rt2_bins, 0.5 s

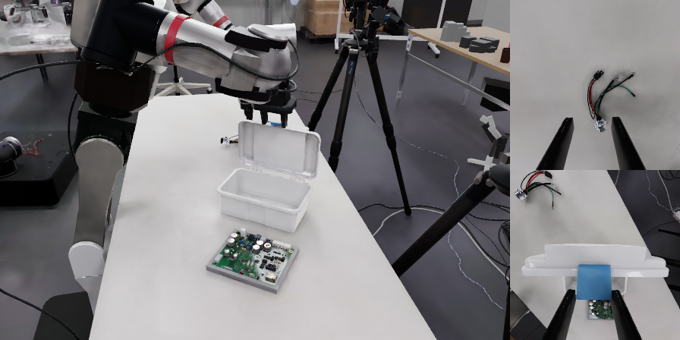R 345 -24 275, 10 15 -98, 83 -55 0, 47. L 329 398 116, 4 0 -100, 0 -100 0, 49. Camera 124 -1061 749, 14 85 -51, 99 -16 0

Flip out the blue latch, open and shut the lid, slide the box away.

0 133 136 132 96 147 126 148 129 128 128 128 128 128 109
